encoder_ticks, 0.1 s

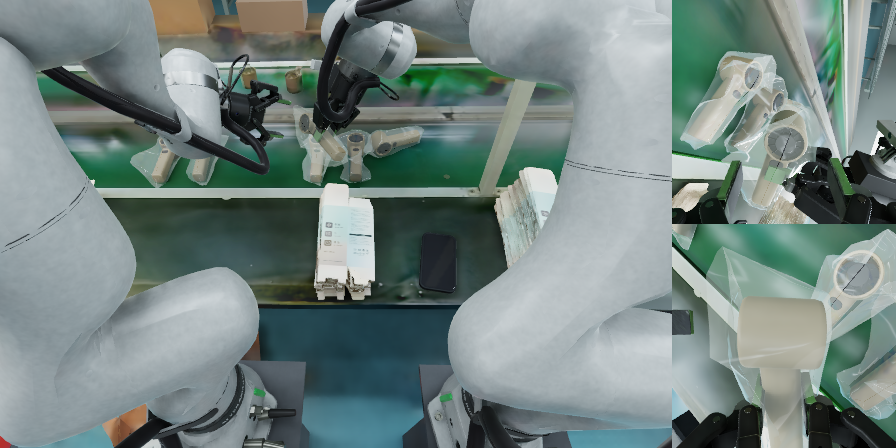R joints -5 35 27 -99 19 129 -29, 601 73 132, -16 47 -87, 56 -68 -47, 28. L joints 28 14 -22 -130 -86 137 32, 607 170 179, 49 -68 -55, 49 -30 82, 71. Camera -110 5 717, 59 4 -80, 3 -100 -3
1990,2447,2357,922,2260,3513,1719,28,2367,2202,1803,567,1070,3605,2417,71

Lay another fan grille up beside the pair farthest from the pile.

1978,2451,2371,934,2281,3496,1709,0,2374,2199,1803,571,1064,3580,2415,71
